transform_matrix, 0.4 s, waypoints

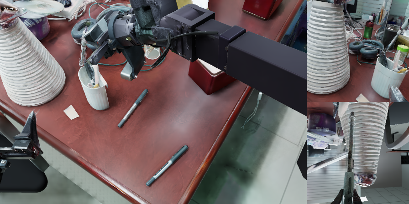R 396 139 224, 33 83 -45, -92 38 3, 9. L 241 280 153, 100 -8 -3, -7 -99 11, 88. Camera -23 -6 597, 57 2 -82, 3 -100 0
right matrix: -0.197 -0.924 0.329 0.396 -0.408 0.382 0.829 0.139 -0.892 0.029 -0.452 0.224; gripper: 0.009
left matrix: 0.036 -0.072 0.997 0.241 0.109 -0.991 -0.076 0.280 0.993 0.112 -0.028 0.153; gripper: 0.088

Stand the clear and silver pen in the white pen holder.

right matrix: -0.239 -0.922 0.306 0.403 -0.521 0.387 0.760 0.152 -0.819 0.022 -0.573 0.178; gripper: 0.000
left matrix: 0.036 -0.072 0.997 0.241 0.109 -0.991 -0.076 0.280 0.993 0.111 -0.028 0.153
